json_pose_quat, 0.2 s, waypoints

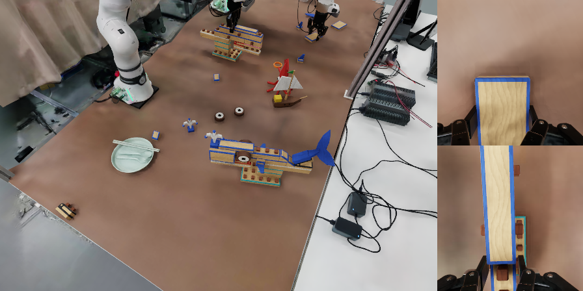R 277 19 173, 1 0 -100, 3 -100 0, 42. L 663 436 10, 0 0 -100, 88 -48 0, 64. Camera 838 -1160 901, -28 50 -82, 88 48 -1
{"right": {"position": [0.277, 0.019, 0.173], "rotation": [0.001, 1.000, 0.016, 0.003], "gripper": 0.042}, "left": {"position": [0.663, 0.436, 0.010], "rotation": [0.000, -0.859, -0.511, 0.002], "gripper": 0.064}}

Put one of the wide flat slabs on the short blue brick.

{"right": {"position": [0.276, 0.019, 0.173], "rotation": [0.001, 1.000, 0.018, 0.003]}, "left": {"position": [0.663, 0.436, 0.050], "rotation": [0.004, -0.857, -0.515, 0.002], "gripper": 0.024}}
